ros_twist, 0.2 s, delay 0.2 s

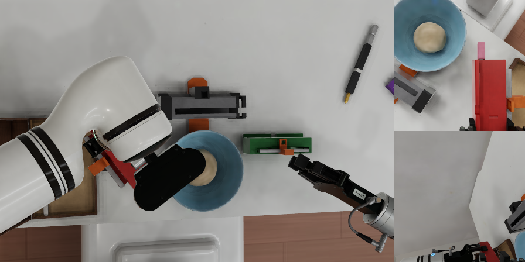R 249 -112 209, 50 85 -18, -18 -10 -98, 23. L 291 184 138, -6 2 -100, -59 81 5, 44. Camera 303 205 854, 0 -22 -98, 1 -98 22

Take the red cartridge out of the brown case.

right_twist: {linear: {x: 0.000, y: 0.000, z: 0.000}, angular: {x: 0.00, y: 0.00, z: 0.00}}
right_gripper: {position: 0.024}
left_twist: {linear: {x: 0.024, y: -0.073, z: 0.034}, angular: {x: 0.06, y: 0.07, z: 0.71}}
left_gripper: {position: 0.000}
